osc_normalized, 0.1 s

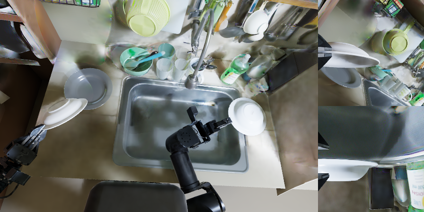R 448 -407 14, 45 -88 -14, 6 -13 99, 39. L 303 354 148, 91 -41 -7, -31 -56 -77, 4. Camera 150 3 847, 38 -8 -92, 7 -99 12

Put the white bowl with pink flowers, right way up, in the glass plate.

[0.000, 0.000, 0.000, 0.000, 0.000, 0.000, 0.25, 0.071, -0.025, 0.012, -0.035, 0.022, 0.008, 1.00]
